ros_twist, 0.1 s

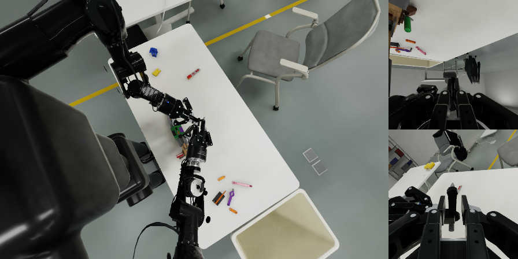R 384 5 230, 55 80 -22, 58 -56 -59, 25. L 371 34 207, 58 -63 -52, 75 66 4, 7. Camera 280 -142 846, 11 21 -97, 89 -46 0

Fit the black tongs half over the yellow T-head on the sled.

right_twist: {linear: {x: 0.003, y: 0.009, z: -0.007}, angular: {x: 0.00, y: 0.00, z: 0.00}}
right_gripper: {position: 0.025}
left_twist: {linear: {x: 0.000, y: 0.000, z: 0.000}, angular: {x: 0.00, y: 0.00, z: 0.00}}
left_gripper: {position: 0.000}
